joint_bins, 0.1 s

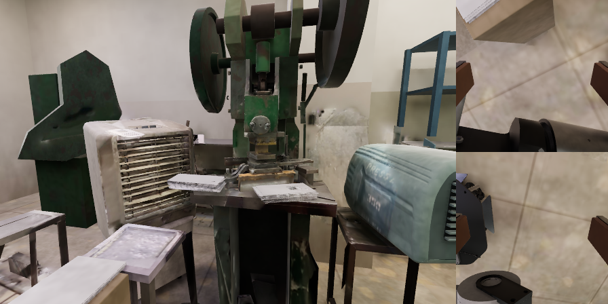R joints 71 41 -25 -100 139 114 51, 295 -498 116, -1 -1 -100, 1 -100 1, 74. L joints -22 61 -66 -108 -135 149 -67, 374 497 113, 28 -1 -96, -65 -74 -18, 74. Torso joints 261. Base. Head 0 8. Camera 108 -2 327, 99 0 -14, 0 -100 0

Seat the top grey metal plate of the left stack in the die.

127 127 128 126 127 127 128 255 129 128 127 126 127 128 127 255 136 128 128 128 128 128
